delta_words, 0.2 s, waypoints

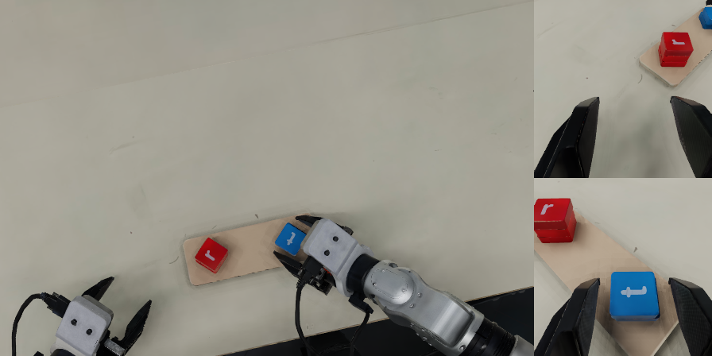R 33 982 164, -74 48 47, 54 0 84, 51. L -174 945 86, 47 47 74, 85 -1 -53, 52. Camera 1013, 0 97 24, 100 0 0

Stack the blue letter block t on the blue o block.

R right 12 up 21 near 3 tipaway 0 open 1 L open 1
